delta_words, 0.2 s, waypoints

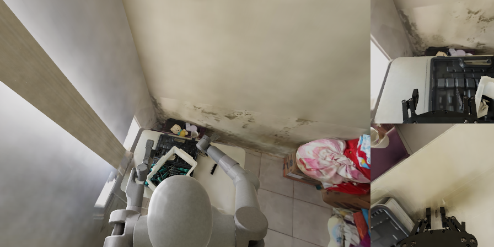R 129 1257 459, 9 99 11, 74 0 -67, 17. L -219 1129 450, 12 56 82, 99 2 -16, 70. Camera 1269, -1 87 49, 100 1 0

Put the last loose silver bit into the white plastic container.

R down 2 tipaway 0 close 4
